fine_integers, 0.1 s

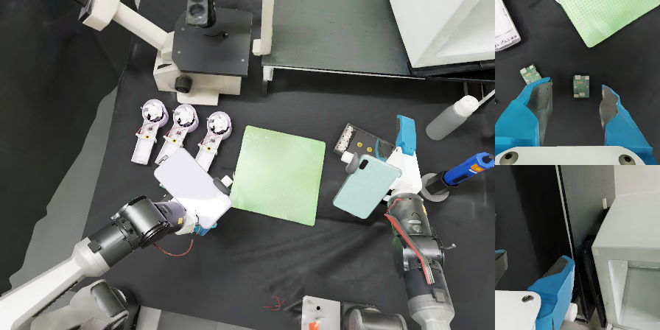R 398 -309 183, 93 -5 -36, 35 -14 93, 67. L 218 97 38, 24 -22 -94, -66 -75 0, 47. Camera 58 -14 881, 33 2 -94, 7 -100 0
39781,-30887,18343,16074,13551,10516,6667,21814,9691,3797,27944,-10518,4687,4652

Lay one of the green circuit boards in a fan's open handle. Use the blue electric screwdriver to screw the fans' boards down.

38323,-31916,19005,14641,14858,8944,6618,21811,9689,3796,27953,-10482,4685,4597
